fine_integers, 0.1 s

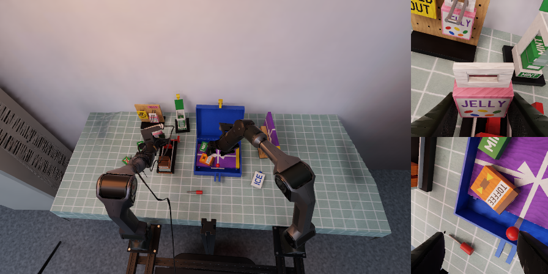R 325 6 143, -5 46 -88, 23 -86 -46, 62. L 423 274 108, 80 -4 -60, 12 -97 22, 42. Camera -126 20 1053, 50 3 -86, 2 -100 -2
32524,563,14288,-26355,-3235,-29,6180,42341,27426,10831,26680,3141,13247,4166

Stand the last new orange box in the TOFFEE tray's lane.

33034,1243,13454,-26337,-6140,-1258,6102,44331,30552,10073,27033,834,15203,3708
